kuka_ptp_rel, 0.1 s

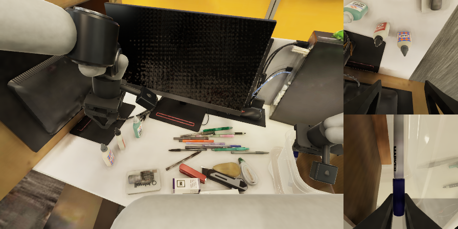R joints -63 97 -82 -126 -63 -28 -35, 342 -320 102, 28 -6 -96, 28 96 2, 13. L joints -116 59 -108 -123 18 47 -64, 360 224 219, 1 26 -97, -100 3 0, 55. Torso joints 560. Base. Camera 61 60 538, 69 0 -72, 0 -100 0

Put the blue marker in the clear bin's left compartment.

R: PTP_REL {A1 0.17, A2 -0.20, A3 -0.02, A4 0.07, A5 -0.13, A6 0.17, A7 0.07}
R: GRIP(8.4)
L: GRIP(55.6)
